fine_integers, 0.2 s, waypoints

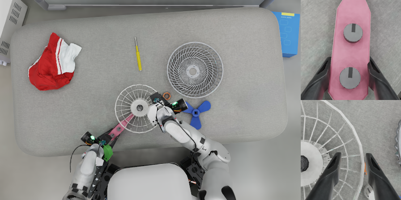R 316 -55 116, 66 19 -73, 35 -93 8, 25. L 198 126 4, 52 -59 -61, -73 -68 3, 33. Camera 259 -16 1167, 5 -1 -100, -12 -99 1
31589,-5472,11566,-28111,-5626,-11398,2464,19827,12627,450,23225,-9991,11197,3266

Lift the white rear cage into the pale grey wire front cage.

31596,-5491,11557,-28115,-5606,-11378,2366,19827,12627,450,23225,-9991,11197,2164
